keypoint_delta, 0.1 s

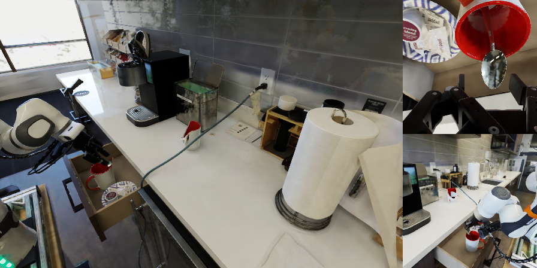R -427 570 666, 51 85 13, -28 2 96, 60. Camera 749, 0 55 84, 100 0 0

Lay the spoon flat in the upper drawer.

R503515507496503511496500501
